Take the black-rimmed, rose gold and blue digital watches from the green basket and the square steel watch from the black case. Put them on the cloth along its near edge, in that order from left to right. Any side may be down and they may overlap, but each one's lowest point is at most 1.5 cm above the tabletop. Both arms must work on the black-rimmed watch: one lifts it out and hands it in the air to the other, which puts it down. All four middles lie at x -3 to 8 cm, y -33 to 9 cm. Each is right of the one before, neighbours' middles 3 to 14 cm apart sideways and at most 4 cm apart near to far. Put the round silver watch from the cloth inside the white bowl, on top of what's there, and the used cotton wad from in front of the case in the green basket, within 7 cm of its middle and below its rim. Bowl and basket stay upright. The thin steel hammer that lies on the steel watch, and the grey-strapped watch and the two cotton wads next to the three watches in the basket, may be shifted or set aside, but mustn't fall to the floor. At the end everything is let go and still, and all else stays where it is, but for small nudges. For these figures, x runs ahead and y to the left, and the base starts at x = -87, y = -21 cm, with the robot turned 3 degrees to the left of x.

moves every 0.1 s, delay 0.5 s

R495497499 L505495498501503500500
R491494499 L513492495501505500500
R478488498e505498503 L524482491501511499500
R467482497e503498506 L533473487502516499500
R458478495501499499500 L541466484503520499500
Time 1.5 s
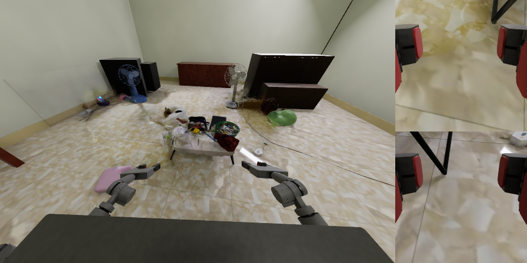C538 R612692390505567574600500493106e614635241 L401712397501568574600497501106e393636247 E500539

R452475494 L545462482503523498500
R452475494501499500500 L546462481503523498500
R450474494e479498511 L545462481504523499500
R449474494502499500500e479496514 L544462482504523499500
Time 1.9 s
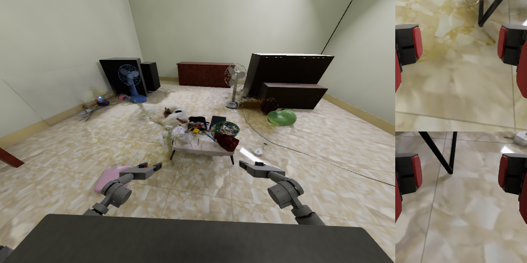C538 R604689388505568573600500493106e612635242 L408705396510566575599497490106e385635245 E500539

R449473494 L546460482504523499500
R450474494 L546461482503522498500
R448473494e475491522 L546460482503523498500e456438543
R455478495501499500500e486491524 L545461482503522499500e466432547
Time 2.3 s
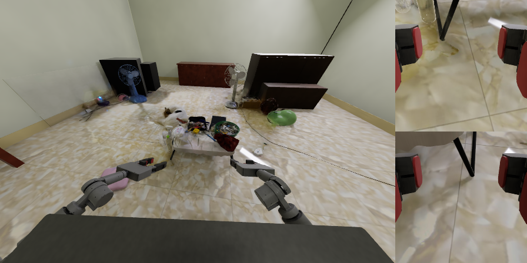C538 R583680386504567574600501495106e602635246 L425687390535561572591497458106e361626247 E500539

R460480496 L543462481503522499500
R474487497 L538462485503520499500
R486492498e501494517 L536468485502518498500
R494495501e512496519 L526477490501512498500
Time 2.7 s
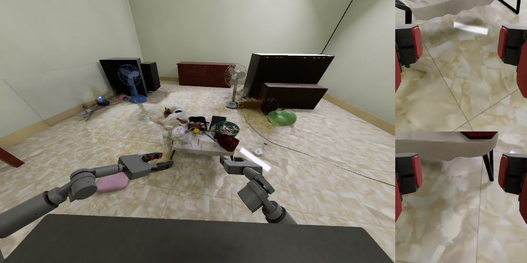C538 R561668384503566575600501495106e591632251 L444669383559555559571499430106e342607259 E500539

R502499502 L519487490500508499500
R502500501 L508498494499504500500
Re505499504 L503504495
R502500502e505499504 L501504496
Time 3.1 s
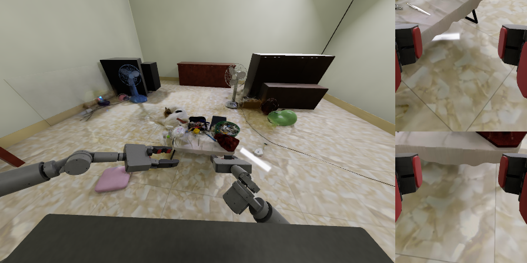C538 R546661382502565576600501496106e584629258 L461651377575551542546505412106e334585277 E500539

R502500502 L501504496
L501505496
L501505496
L500503498
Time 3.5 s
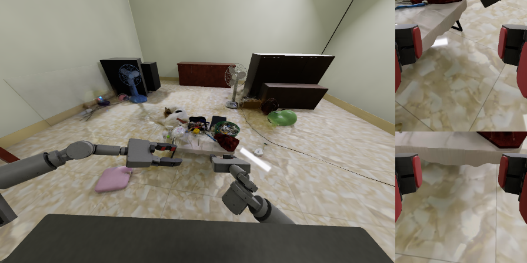C538 R545661382502565576600501496106e587628262 L467645375580550535537505407106e337584282 E500539

L500502498
hold
hold
B504502500
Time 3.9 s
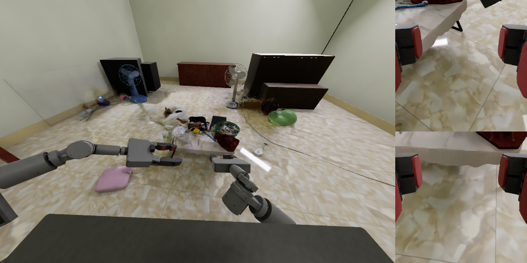C538 R545661382502565576600501496106e587628263 L467645375580549535537505407106e337584282 E500539

B509503500
B514505500
B518507500
B519508499
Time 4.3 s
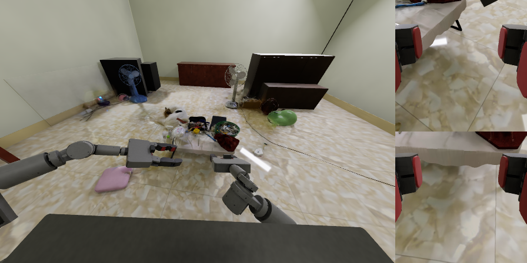C538 R545661382502565576600501496106e588628264 L467646374580550534537505407106e337585282 E500539

B520509499
B520509499
B520509499
B520508499
B519508499
B519508499
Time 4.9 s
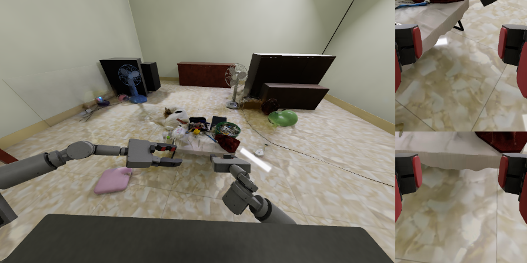C538 R549657383502565576600501497106e592623265 L470642375579550535538505408106e341580281 E500539

B519508499
B520509499
B520509499
B520509499
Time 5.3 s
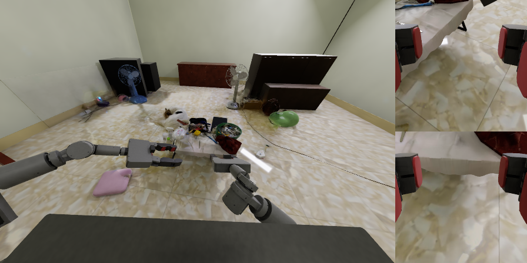C538 R547662379503565576600501496106e590629260 L469647371580550534537505407106e339586279 E500539

B520508499
B520508499
B520508499
B519508498
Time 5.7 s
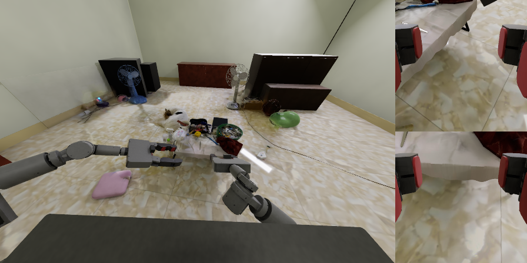C538 R542663380503565576600501496106e584629261 L464648373580550534537505407106e333586281 E500539

B519509498
B519509499
B520509499
B520509499
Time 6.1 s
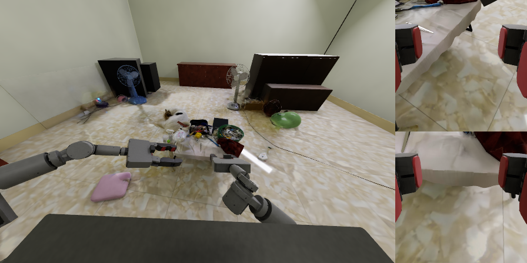C539 R546660383502565576600501496106e588627264 L468645375580550534537505407106e337584282 E500539

B520508499
B520508499
B520508499
B520508499
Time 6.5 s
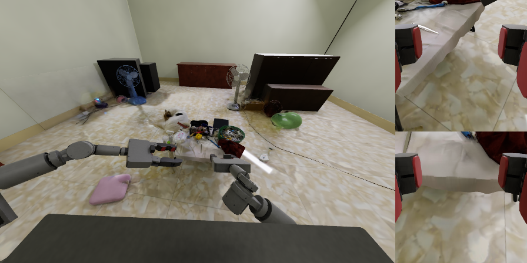C538 R545663380502565576600501497106e588630261 L467648371580550535538505407106e337587278 E500539

B520509499
B519509499
B519509498
B519509499
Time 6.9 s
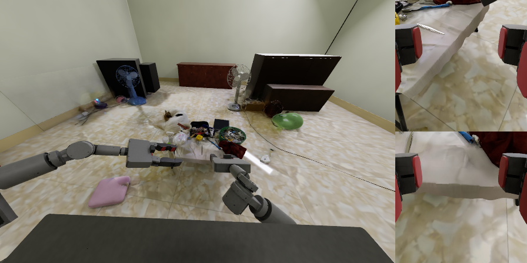C538 R541664385500565576600501499106e587631267 L463649374579550537540505408106e336588278 E500539

B520508499
B520508499
B520508499
B520508498
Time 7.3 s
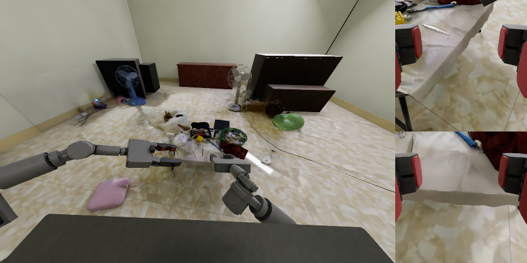C539 R542663382503565576600501496106e584630263 L463648375580550534537505407106e333587282 E500539

B520509499
B520509499
B520509499
B519508499
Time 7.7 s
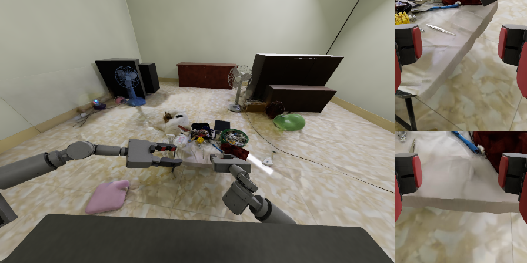C538 R544662382503565576600501496106e586629263 L466647375580550534537505407106e335586283 E500539

B519508499
B519508498
B519508498
B520509499
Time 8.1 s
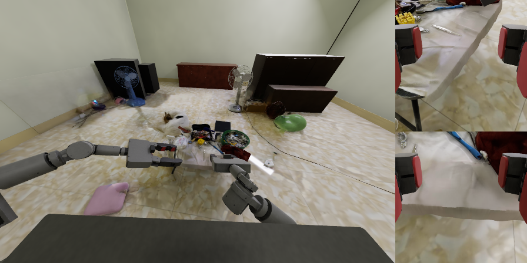C538 R545662382502565576600501497106e589629263 L467647373579550535538505408106e338586279 E500539

B520509499
B520509499
B520509499
B520508499
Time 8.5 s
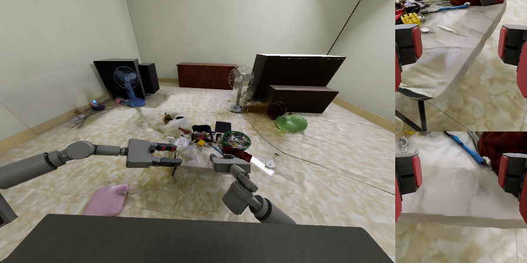C539 R539665381503565576600501495106e581632262 L461650374580550534536505407106e330589282 E500539

B520508499
B520508499
B519508498
B519509499
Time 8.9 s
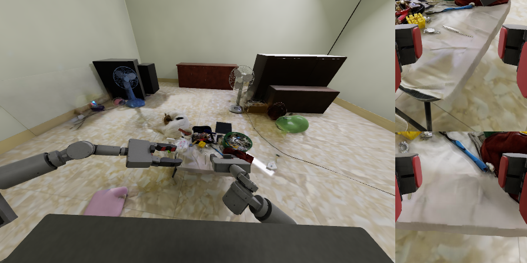C538 R541661382503565576600501496106e583628263 L462646374580550534537505407106e332585282 E500539

B519509499
B520509499
B520509498
B520508499
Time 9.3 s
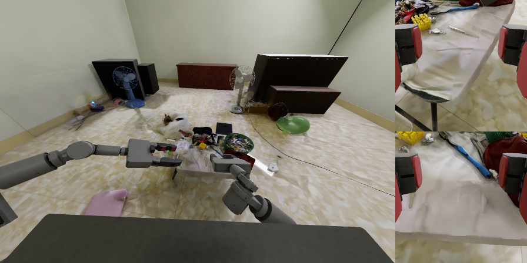C539 R544665378503565576600501496106e586631259 L466650370580550534537505407106e336588278 E500539

B520508499
B520508499
B519508499
B519509499
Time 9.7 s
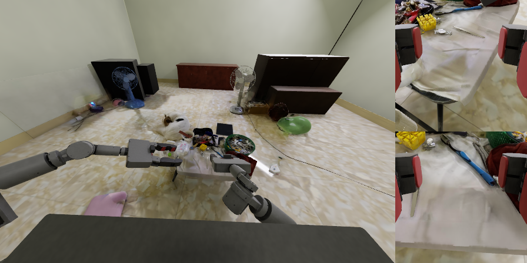C538 R545665380502565576600501497106e588632262 L467650372580550535537505407106e337589279 E500539

B519509499
B520509499
B520509498
B520508499
